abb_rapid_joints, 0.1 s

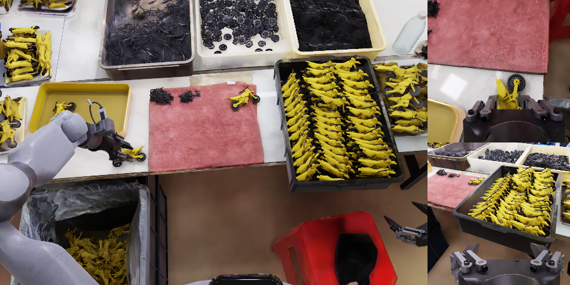R joints -132 50 108 122 50 -35 -55, 295 -447 207, 74 31 -59, 39 -92 0, 90. L joints 130 44 -57 -70 -64 -4 44, 572 321 21, 16 -39 -91, -97 -21 -8, 37. Camera 21 28 1145, 46 1 -89, -2 -100 -2
T_ROB_R: MoveAbsJ [-131.5,50.2,108.4,122.0,49.9,-34.7,-55.2], vmax, fine, tool0;
T_ROB_R: g_MoveTo 89.8;
T_ROB_L: MoveAbsJ [130.3,44.1,-56.8,-69.6,-63.6,-3.7,44.4], vmax, fine, tool0;
T_ROB_L: g_MoveTo 37.3;

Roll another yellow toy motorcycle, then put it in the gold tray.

T_ROB_L: MoveAbsJ [129.7,44.0,-56.7,-69.8,-63.7,-3.5,45.0], vmax, fine, tool0;
T_ROB_L: g_MoveTo 0.0;
